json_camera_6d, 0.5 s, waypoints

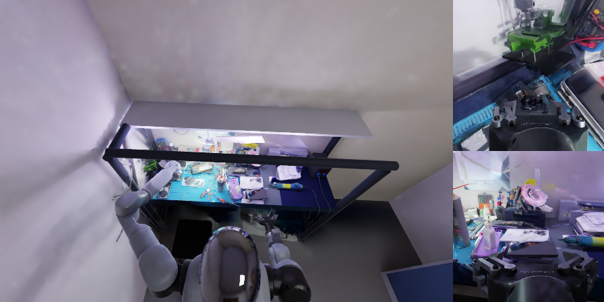R 230 359 1175, -10 -55 83, 99 -7 8, 102. L -467 177 1401, -45 22 86, 58 -67 47, 62. Camera 1239, 2 -63 -77
{"right": {"position": [0.230, 0.359, 1.175], "rotation": [-0.009, -0.832, -0.555, 0.994, -0.066, 0.082], "gripper": 0.102}, "left": {"position": [-0.467, 0.177, 1.401], "rotation": [-0.678, -0.714, -0.176, 0.579, -0.666, 0.470], "gripper": 0.062}}

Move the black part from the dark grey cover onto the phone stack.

{"right": {"position": [0.230, 0.359, 1.175], "rotation": [-0.009, -0.832, -0.555, 0.994, -0.066, 0.082], "gripper": 0.102}, "left": {"position": [-0.468, 0.180, 1.403], "rotation": [-0.671, -0.720, -0.177, 0.584, -0.660, 0.472], "gripper": 0.021}}
